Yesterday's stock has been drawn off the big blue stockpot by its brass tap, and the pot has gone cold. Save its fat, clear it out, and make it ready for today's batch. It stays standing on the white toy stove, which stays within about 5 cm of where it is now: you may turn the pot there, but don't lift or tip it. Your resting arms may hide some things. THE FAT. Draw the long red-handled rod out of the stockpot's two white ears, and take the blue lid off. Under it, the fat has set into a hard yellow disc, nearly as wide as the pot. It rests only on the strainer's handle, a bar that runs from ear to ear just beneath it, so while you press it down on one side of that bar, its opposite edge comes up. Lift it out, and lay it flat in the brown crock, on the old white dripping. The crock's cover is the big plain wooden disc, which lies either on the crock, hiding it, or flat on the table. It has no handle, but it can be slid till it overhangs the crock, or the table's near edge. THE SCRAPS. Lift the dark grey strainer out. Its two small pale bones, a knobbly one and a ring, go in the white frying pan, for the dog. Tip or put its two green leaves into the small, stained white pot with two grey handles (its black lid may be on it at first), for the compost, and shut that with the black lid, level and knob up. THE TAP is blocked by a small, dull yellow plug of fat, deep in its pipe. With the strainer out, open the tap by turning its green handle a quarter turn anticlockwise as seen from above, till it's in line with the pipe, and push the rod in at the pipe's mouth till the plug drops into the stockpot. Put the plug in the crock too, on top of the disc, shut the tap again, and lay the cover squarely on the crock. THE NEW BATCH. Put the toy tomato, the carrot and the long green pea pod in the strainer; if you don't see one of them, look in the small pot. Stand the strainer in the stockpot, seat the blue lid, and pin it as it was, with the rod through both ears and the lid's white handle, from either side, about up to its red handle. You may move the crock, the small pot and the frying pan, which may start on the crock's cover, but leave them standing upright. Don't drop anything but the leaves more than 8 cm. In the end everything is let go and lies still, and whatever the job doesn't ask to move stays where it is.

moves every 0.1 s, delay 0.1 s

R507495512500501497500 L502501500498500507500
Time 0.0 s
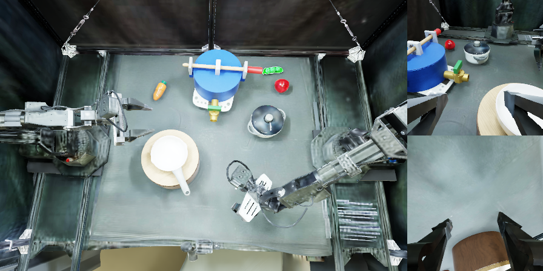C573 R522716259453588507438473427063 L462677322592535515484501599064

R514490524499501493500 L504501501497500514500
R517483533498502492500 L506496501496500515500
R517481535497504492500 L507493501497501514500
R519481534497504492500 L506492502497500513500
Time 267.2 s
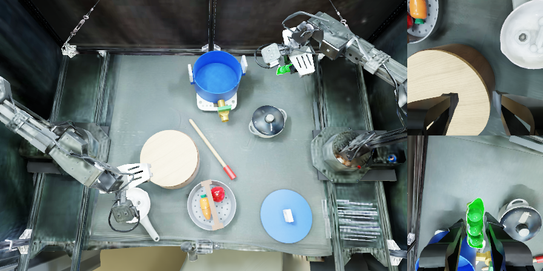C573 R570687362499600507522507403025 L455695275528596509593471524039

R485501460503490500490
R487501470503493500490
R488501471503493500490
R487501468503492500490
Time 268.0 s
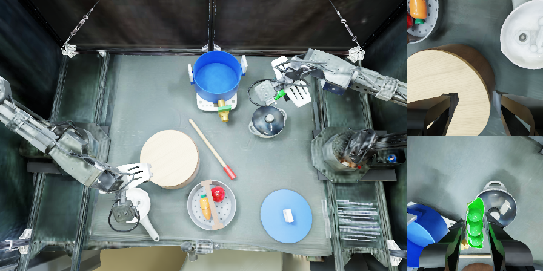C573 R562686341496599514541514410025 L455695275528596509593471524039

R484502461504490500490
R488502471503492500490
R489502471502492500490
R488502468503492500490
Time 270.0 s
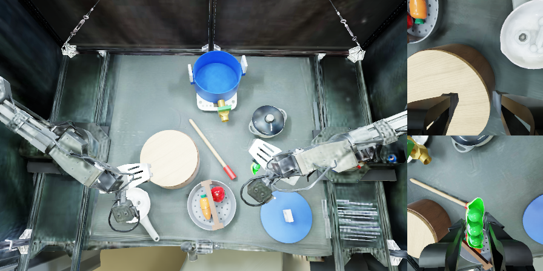C573 R541687288477595520575531442025 L455695275528596509593471524039

R481499458502490505490
R486499468501492504490
R485500468501492504490
R483501466501492504490
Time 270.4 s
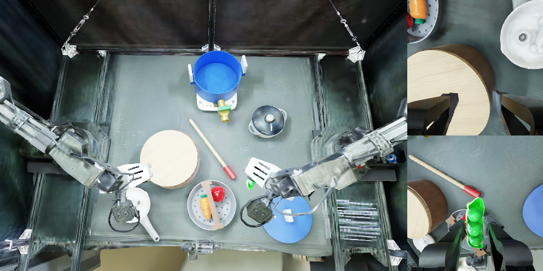C573 R536688278471594519579535450025 L455695275528596509593471524039

R481502458501490505490
R486501467501493504490
R483508471500494503490
R479514472500494503490
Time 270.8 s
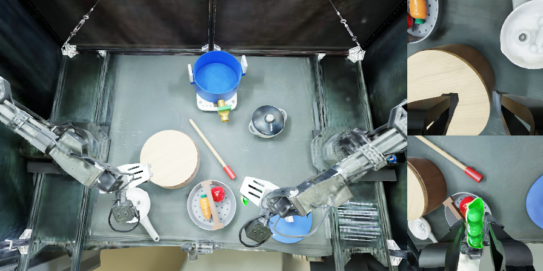C573 R531689267466592518583538459025 L455695275528596509593471524039

R476518469500494504490
R483512475500495503490
R485515481500497502490
R485518487
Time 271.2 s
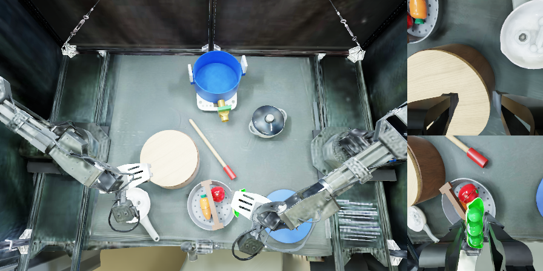C573 R525695260463592516584540464025 L455695275528596509593471524039

R485519489499499502490
R487516490
R488512491
R491507494
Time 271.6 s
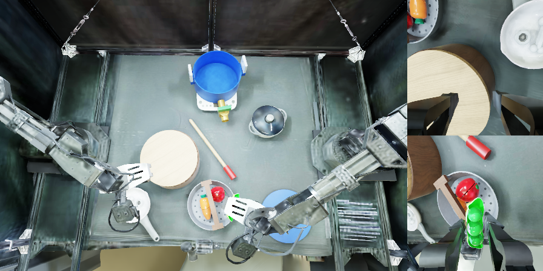C573 R521702257463591516585541465025 L455695275528596509593471524039

R492505495
R492504495
R492505496
R492505496
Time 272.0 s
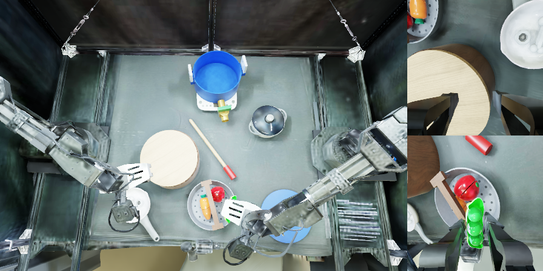C573 R519705256462591515585541466025 L455695275528596509593471524039

R492505497500500502490
R492505496
R493502497
R495499497
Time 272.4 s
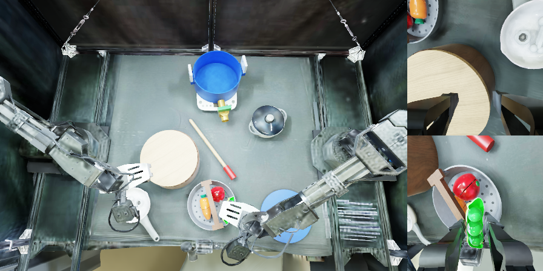C573 R518708255462591516585541466025 L455695275528596509593471524039

R496498498
R496497498
R497497499
R498498499
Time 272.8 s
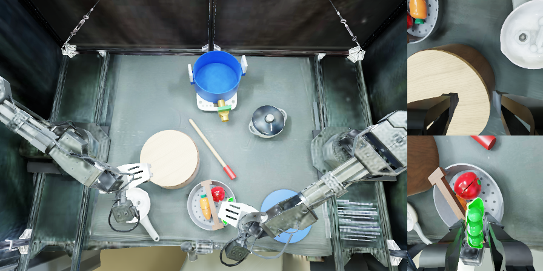C573 R517708255461591515584542466025 L455695275528596509593471524039

R499499500
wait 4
R501511500
R501522502
R502530502
